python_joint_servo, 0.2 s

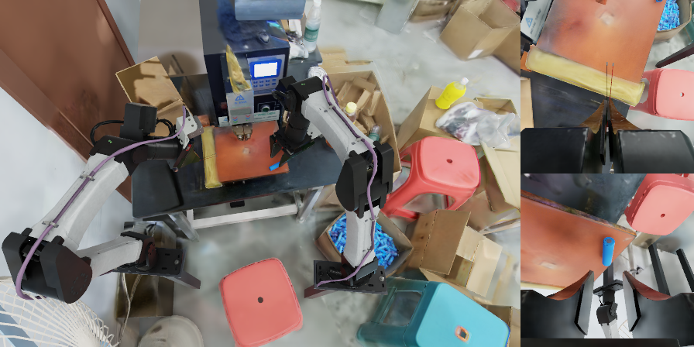R joints 29 117 111 -85 -7 81, 302 -66 141, -9 10 -99, -78 -63 1, 36. L joints -9 65 54 -39 36 33, 265 170 177, 42 -67 -62, -84 -54 2, 1. Camera -121 -33 861, 45 2 -89, 8 -100 1
right.servo_j([0.513, 2.049, 1.938, -1.490, -0.130, 1.406])
right.gripper.move(0.036)
left.servo_j([-0.165, 1.138, 0.948, -0.675, 0.630, 0.582])
left.gripper.move(0.001)

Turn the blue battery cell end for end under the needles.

right.servo_j([0.496, 2.034, 1.908, -1.479, -0.172, 1.440])
left.gripper.move(0.000)
